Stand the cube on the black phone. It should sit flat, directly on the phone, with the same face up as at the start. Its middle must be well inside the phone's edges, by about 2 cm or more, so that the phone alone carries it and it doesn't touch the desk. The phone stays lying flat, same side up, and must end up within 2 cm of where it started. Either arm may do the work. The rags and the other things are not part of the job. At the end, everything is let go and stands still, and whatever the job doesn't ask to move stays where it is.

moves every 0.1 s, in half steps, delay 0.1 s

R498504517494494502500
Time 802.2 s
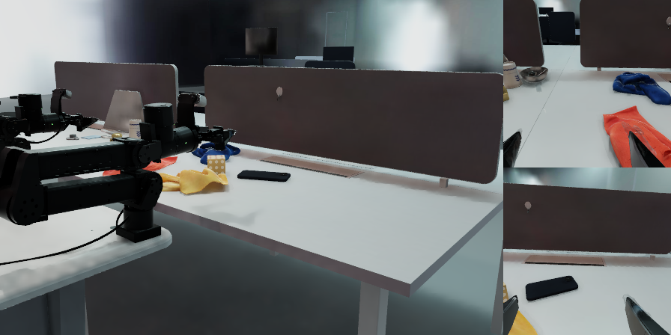C514 R483551529566494575575497434088 L370558624565502576576499435088

R497508534487488506500
R493504555481482505500
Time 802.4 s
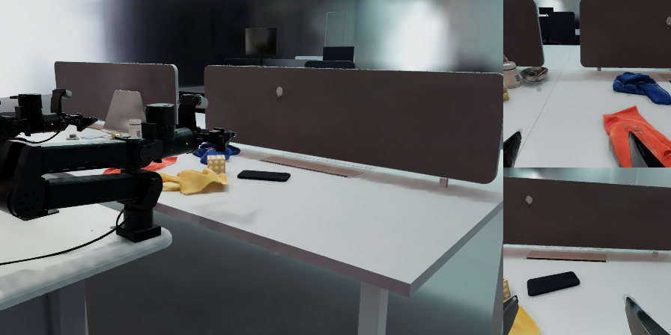C514 R483554532564502577577496436088 L370558624565502576576499435088

R492500569478478505500
R495494545487486500500
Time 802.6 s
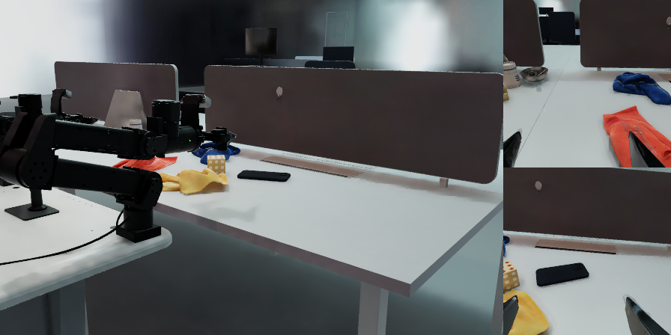C514 R482555537559509580581494441088 L370558624565502576576499435088

R495494545487484500500
R495502561481480505500
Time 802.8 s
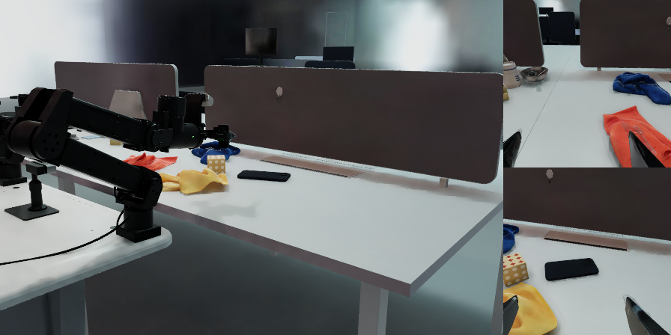C514 R482556542554515583584492446088 L370558624565502576576499435088

R494500546487484503500
R494502546487484503500
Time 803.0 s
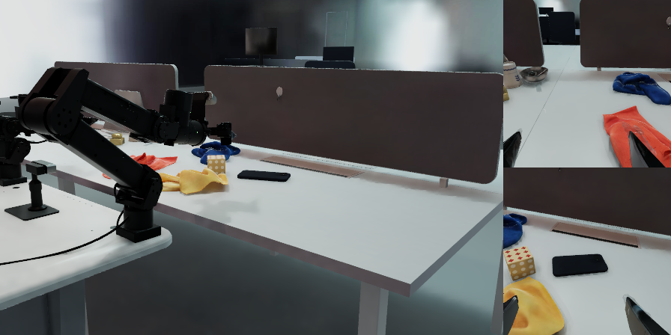C514 R481558546549522584587491452088 L370558624565502576576499435088

R495506561480480504500
R495502545485484504500
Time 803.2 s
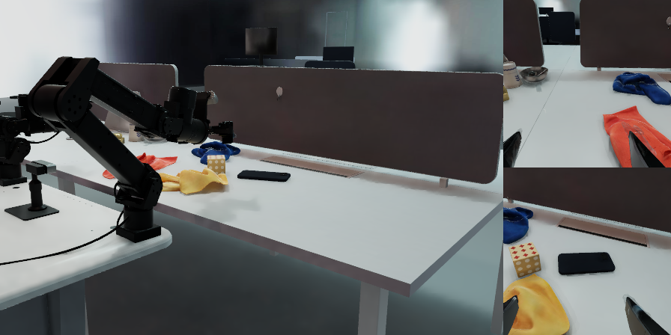C514 R481559553543529586590490458088 L370558624565502576576499435088

R493508545483484504500
R493516560477480506500
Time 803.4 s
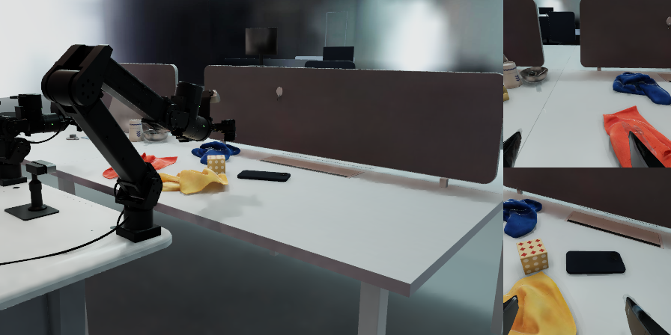C514 R480559556539533586592490462088 L370558624565502576576499435088

R493510542484484505500
R493512542484484505500
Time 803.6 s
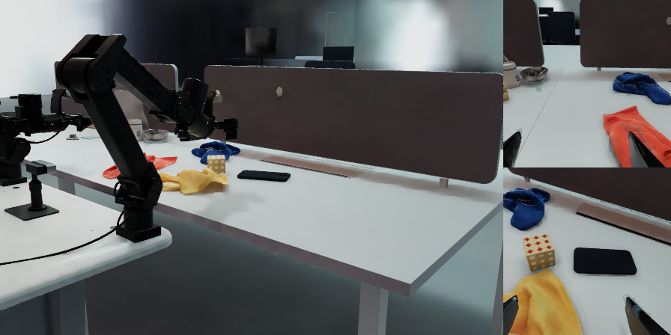C514 R480561561533540585594489468088 L370558624565502576576499435088

R493518558477480506500
R493512542484484505500
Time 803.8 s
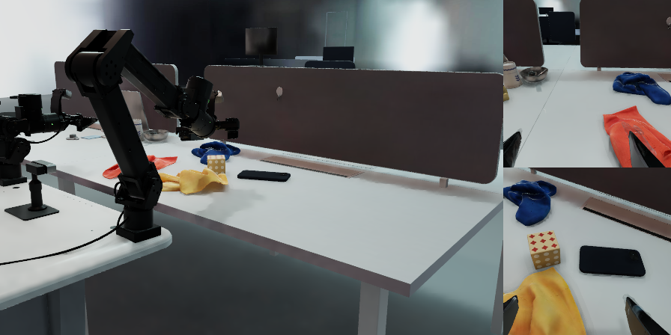C514 R479563567526548584596490476088 L370558624565502576576499435088

R492516540482482507500
R492520556476478509500
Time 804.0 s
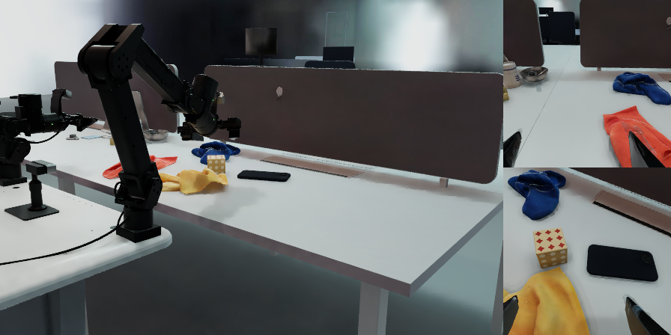C514 R479565571521553582598491480088 L370558624565502576576499435088

R492514540484484505500
R489520537481482505500
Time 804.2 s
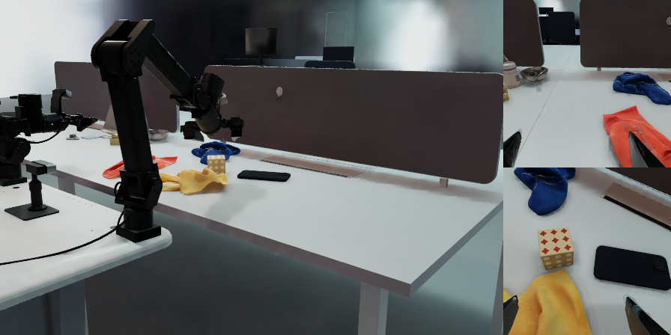C514 R478567576515559579599492487088 L370558624565502576576499435088

R491522549478480508500
R490518539482484507500
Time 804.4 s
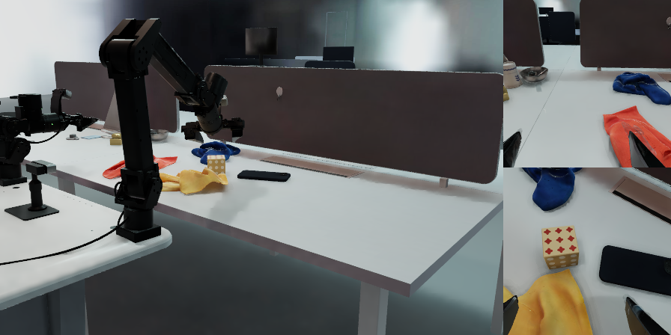C514 R478568579511563577599493491088 L370558624565502576576499435088

R490518529484486505500
R493518529485486504500
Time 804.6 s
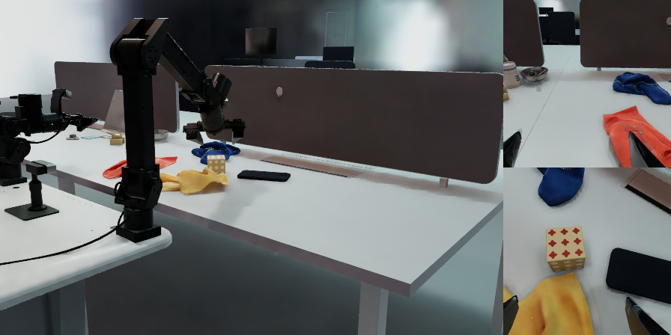C514 R477570583506568573600495496088 L370558624565502576576499435088

R492518528487486506500
R491514520488488505500
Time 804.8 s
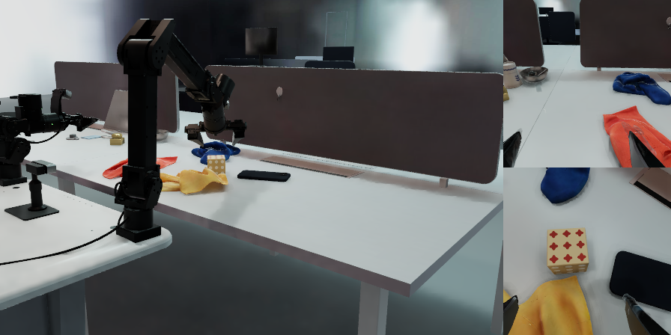C514 R477573587501572569600497501088 L370558624565502576576499435088

R493510516491490505500
R495508512493492504500
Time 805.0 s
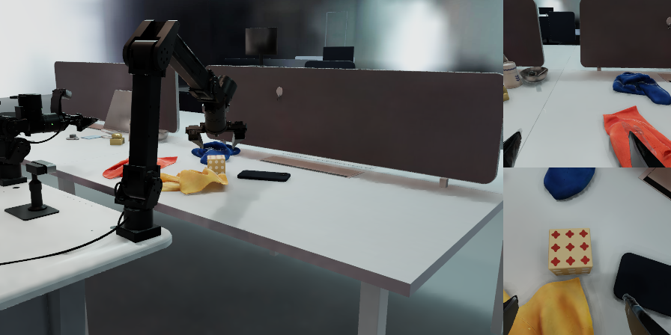C514 R477574588499574567600498503088 L370558624565502576576499435088

R495508509493492504500
R495506509495492504500
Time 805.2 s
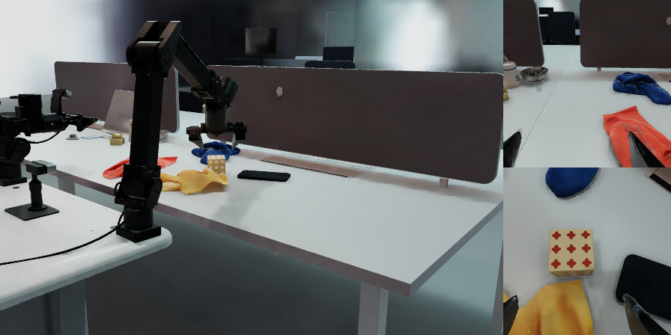C514 R477575590497576565600499506088 L370558624565502576576499435088

R493506511495492504500
R493508511495492504500
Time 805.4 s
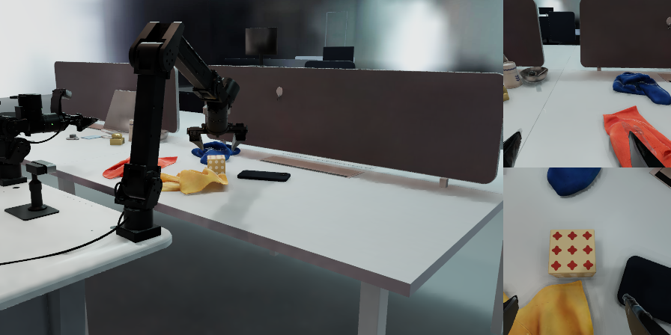C514 R476576591495577564600500508088 L370558624565502576576499435088

R495504507497494503500
R494500502
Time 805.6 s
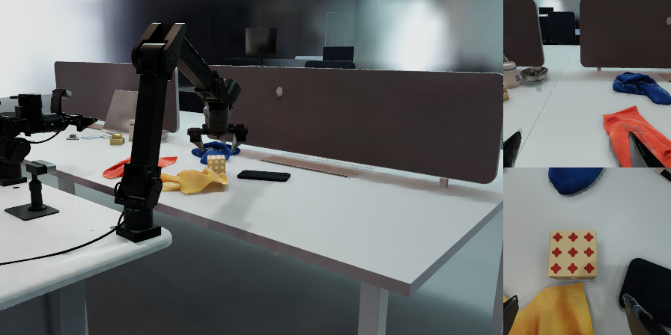C514 R476578592494578562600501509088 L370558624565502576576499435088

R496496501
R496496501
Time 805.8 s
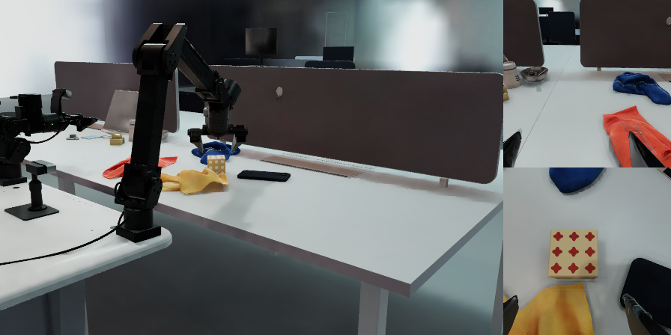C514 R476578592493578562600501509088 L370558624565502576576499435088

R496496501
R496496501
R497496500
hold
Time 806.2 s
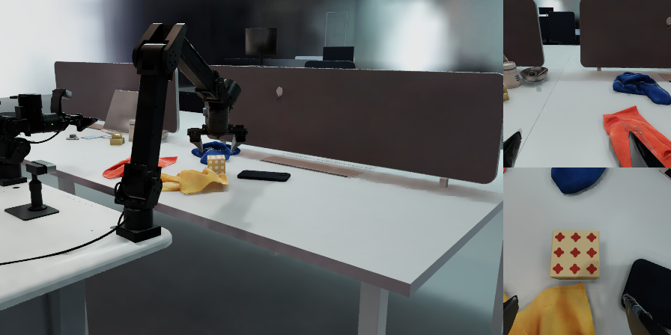C514 R476577592493578562599501510088 L370558624565502576576499435088

hold
hold
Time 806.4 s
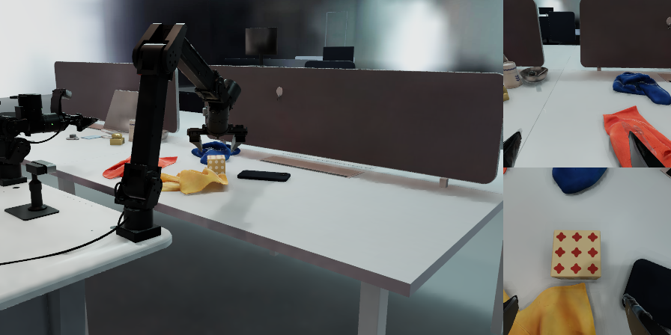C514 R476577592492578562599502510088 L370558624565502576576499435088

hold
R499504511
R498512520
R495534535
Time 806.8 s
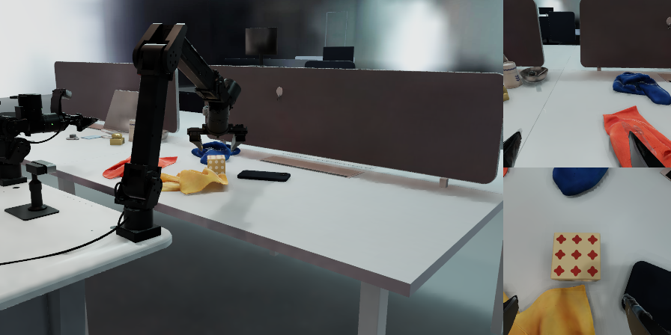C514 R475578593492578562599501511088 L370558624565502576576499435088

R494550546
R498556551499504498500
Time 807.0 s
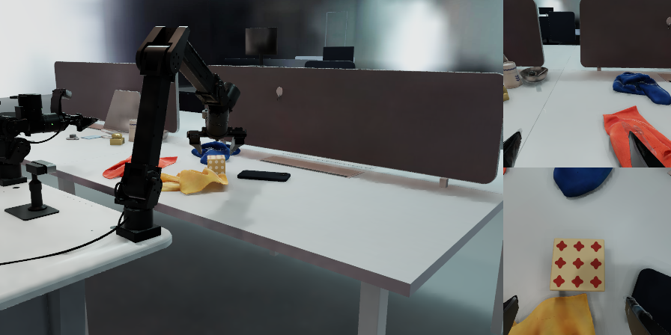C514 R474581596491578562599502512088 L370558624565502576576499435088

R501556551
R505542540500504497481
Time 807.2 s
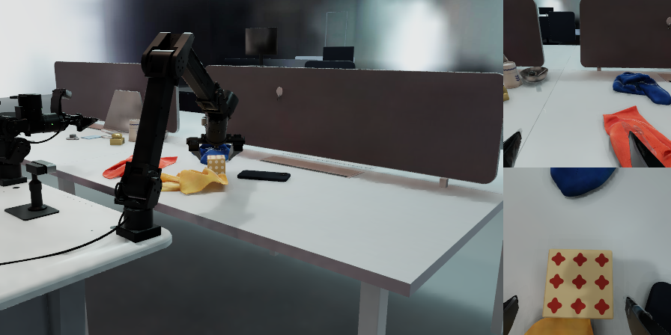C514 R473588602491579561599502511088 L370558624565502576576499435088

R503530529502504499481
R505512516503504497460
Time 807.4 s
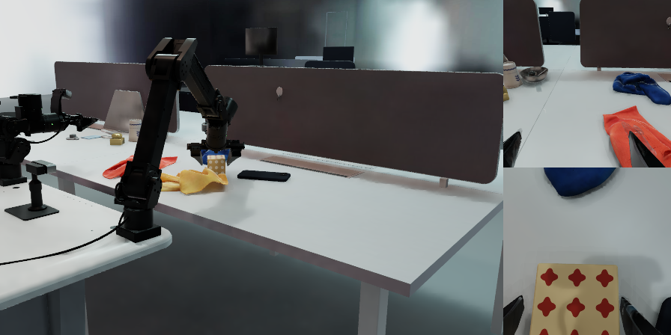C514 R473592604491579561599502511070 L370558624565502576576499435088

R505504509503504497460
R505502503500502497460
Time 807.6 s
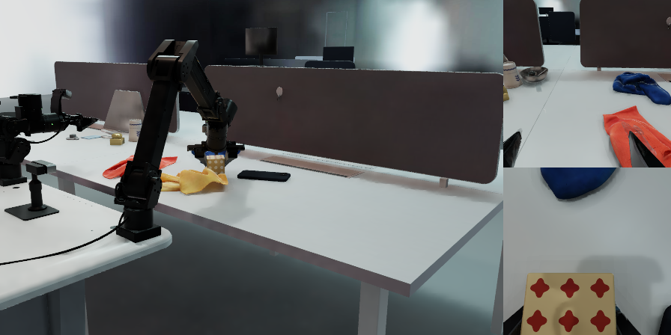C514 R473592605492578562599502511054 L370558624565502576576499435088

R504502502499502498460
R503502500499502498460
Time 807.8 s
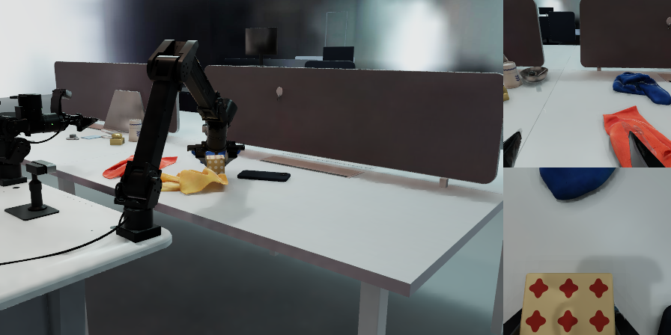C514 R474592605492578562599502511054 L370558624565502576576499435088

R503502500500502500460
R503488500
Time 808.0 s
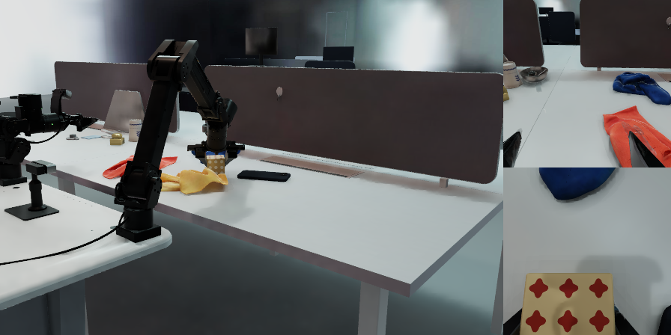C514 R474592605492578562599502511054 L370558624565502576576499435088

R503472500
R503444500
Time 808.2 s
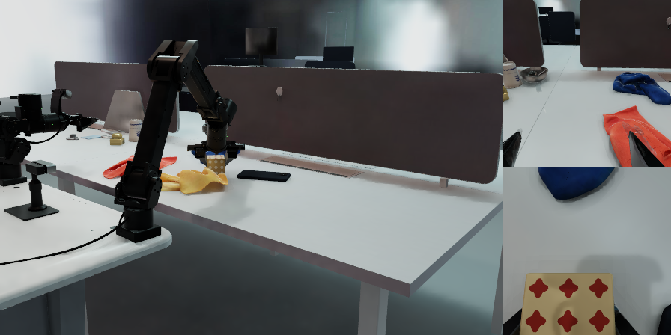C514 R474592605492579561599502510054 L370558624565502576576499435088

R504420502
R507410499
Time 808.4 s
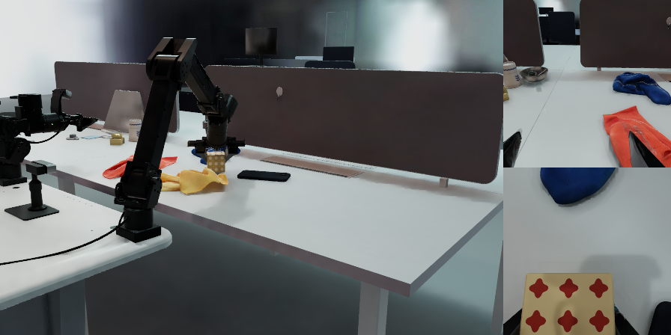C514 R474584606493579561599501510054 L370558624565502576576499435088

R509416495
R514442489
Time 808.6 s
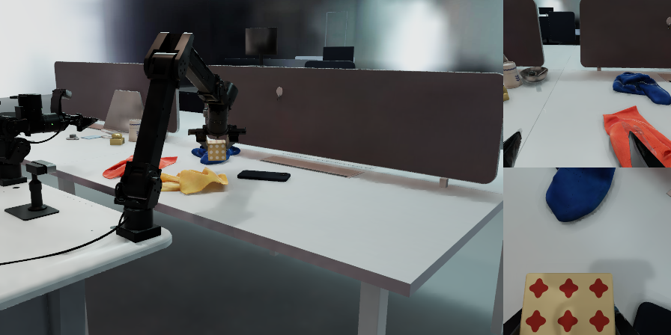C514 R475577606493578562600501510054 L370558624565502576576499435088

R517460489
R511480491
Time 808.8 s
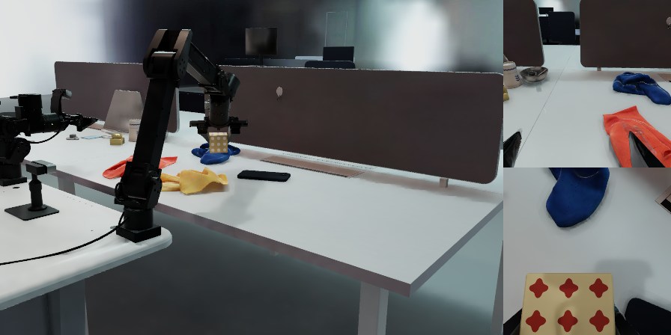C514 R477573605494579561600501509054 L370558624565502576576499435088

R502488496
R494492499
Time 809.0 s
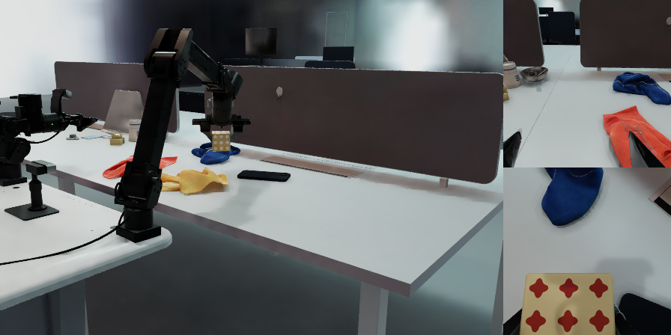C514 R478573605494579561600501508054 L370558624565502576576499435088

R496490501
R496490501
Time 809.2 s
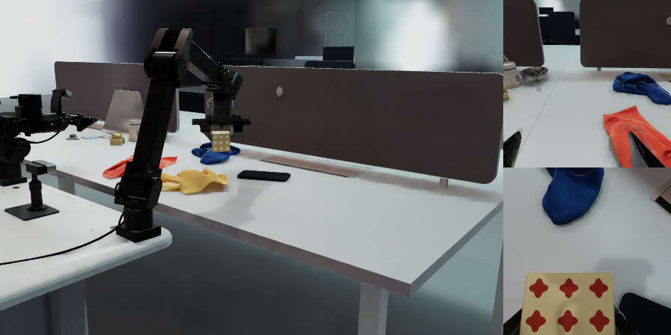C514 R478573605493579561600502509054 L370558624565502576576499435088

R497492500
R500494500
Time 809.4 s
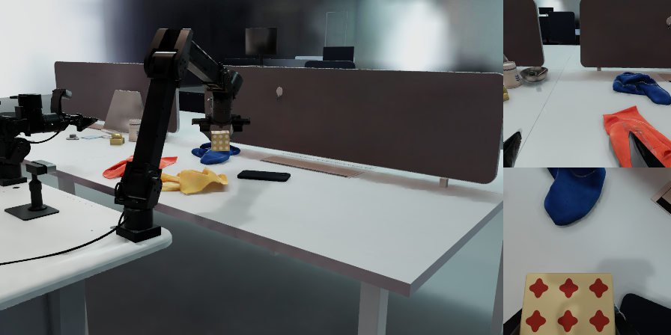C514 R478572605493579561600502509054 L370558624565502576576499435088

R500496500
hold
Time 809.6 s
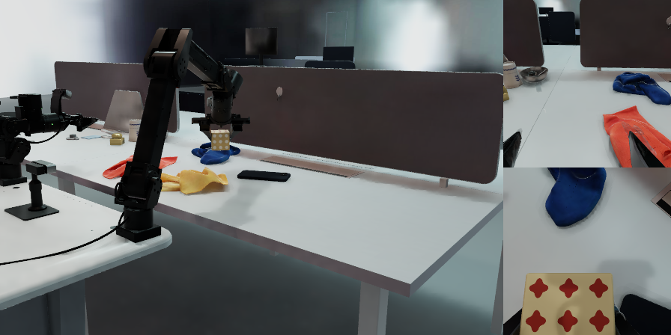C514 R477572605493579561600502510054 L370558624565502576576499435088

hold
R528498493
R554498484
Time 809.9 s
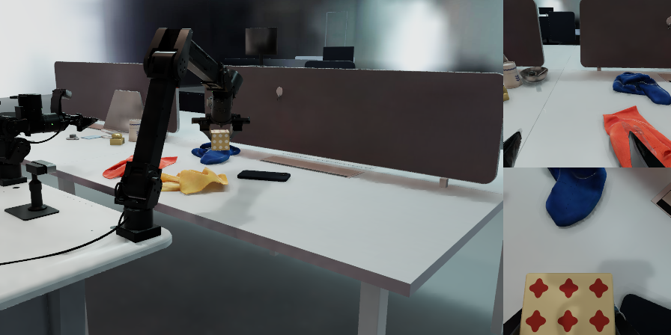C514 R478571605492578562599502510054 L370558624565502576576499435088

R573502479
R572510477
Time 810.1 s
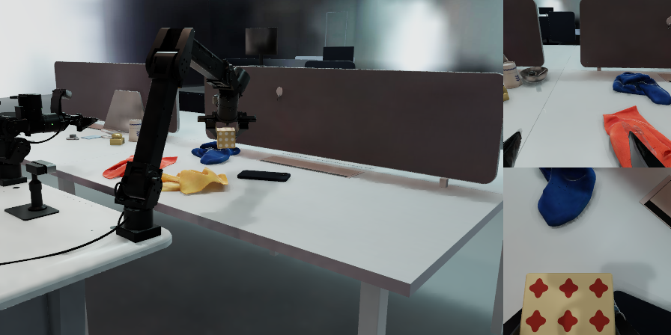C514 R487569603494577563600501508054 L370558624565502576576499435088

R568514478
R543512486
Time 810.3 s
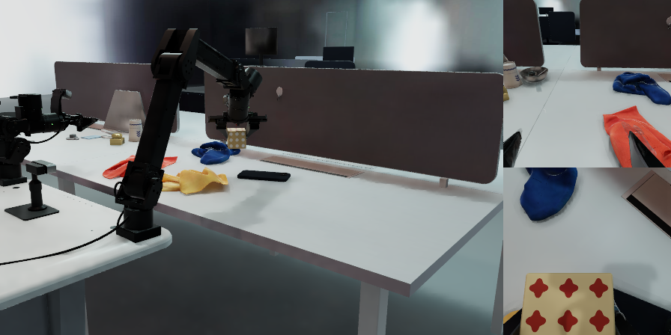C514 R493570601494578563600501509054 L370558624565502576576499435088

R544514485
R553516483
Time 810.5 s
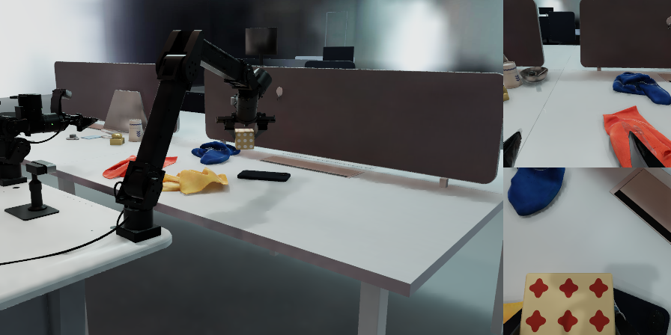C514 R497570600493578563600501509054 L370558624565502576576499435088

R569518477
R549518484
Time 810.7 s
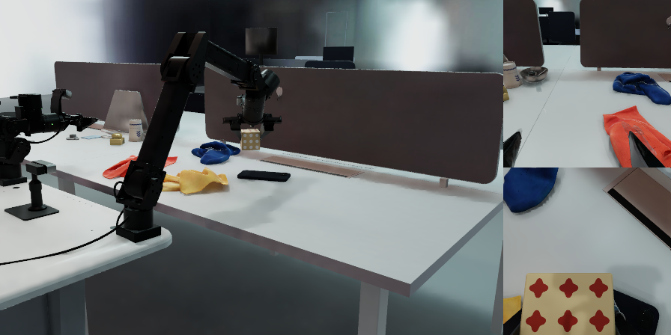C514 R505571597494578563600501509054 L370558624565502576576499435088

R526540491
R513556497
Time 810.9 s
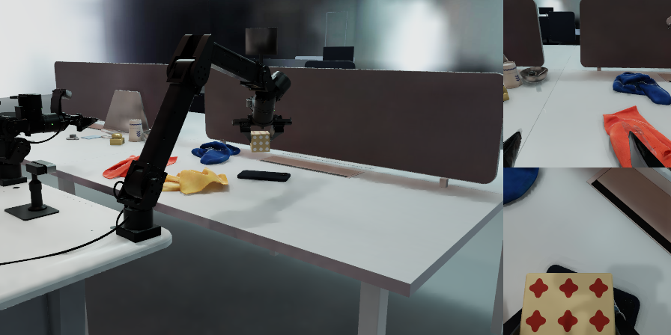C514 R508572596494578562600501508054 L370558624565502576576499435088

R517562496
R521554494
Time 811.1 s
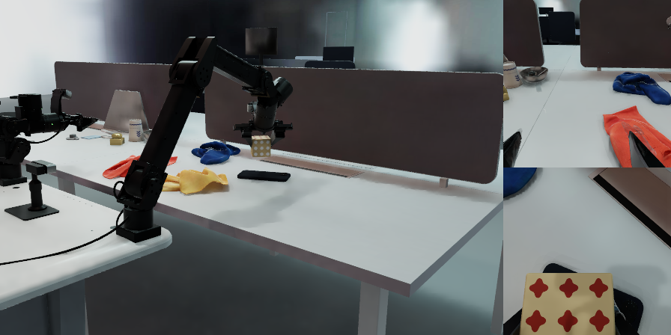C514 R510578596493578562600502509054 L370558624565502576576499435088

R513538497
R503532500
